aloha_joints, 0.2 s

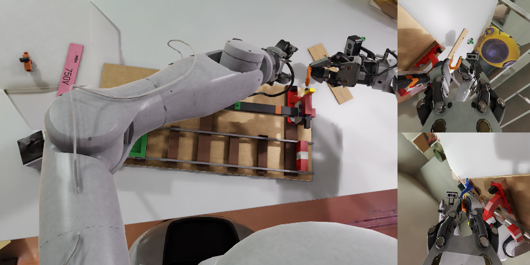R joints -44 -52 54 -48 37 21 68, 514 -224 117, 29 86 -41, -60 -17 -78, 10. L joints 15 -78 4 -70 -104 15 11, 512 -139 156, 39 -70 -60, 71 -18 68, 55. Camera 155 195 868, 23 -14 -96, -3 -99 14
[0.260, -1.368, 0.068, -1.221, -1.819, 0.263, 0.190, 0.46, -0.770, -0.911, 0.942, -0.845, 0.650, 0.370, 1.195, 0.08]

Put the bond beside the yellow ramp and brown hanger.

[0.263, -1.384, 0.071, -1.198, -1.815, 0.261, 0.180, 0.46, -0.822, -0.985, 1.032, -0.795, 0.779, 0.442, 1.136, 0.00]
